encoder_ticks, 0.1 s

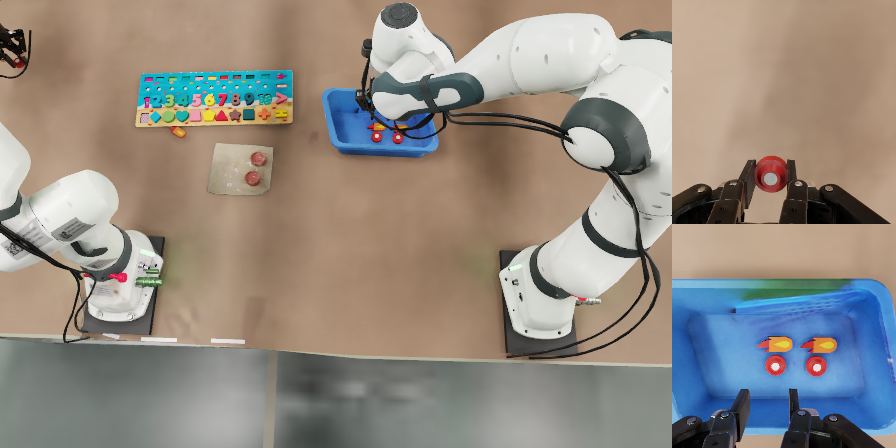R joints 47 13 0 -125 0 139 47, 383 -117 129, 0 0 -100, 0 -100 0, 37. L joints 36 34 -3 -100 3 134 10, 546 899 81, 0 0 -100, 38 -92 0, 29. Camera -255 -27 1190, 30 1 -95, 4 -100 0
2583,2197,2048,628,2043,3631,2580,37,2461,2434,2015,906,2079,3574,2167,29

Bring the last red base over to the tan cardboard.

2583,2198,2048,627,2044,3632,2580,37,2462,2421,2012,890,2081,3577,2180,0
